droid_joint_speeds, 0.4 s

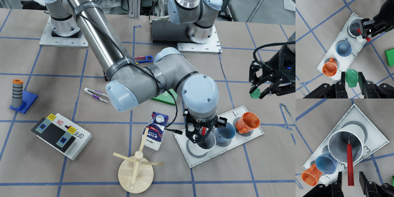R joints 121 -36 43 -101 -67 53, 611 262 150, -17 38 -91, -40 -87 -29, 36. L joints -76 -99 -84 -85 90 47, 578 375 314, 0 0 -100, -55 -83 0, 27. Camera 881 -1 772, -51 8 -86, 2 100 8

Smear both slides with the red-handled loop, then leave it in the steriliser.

[0.01, 0.01, 0.02, -0.03, 0.00, 0.01, 0.59, 0.00, 0.00, 0.00, 0.00, 0.00, 0.00, 1.00]
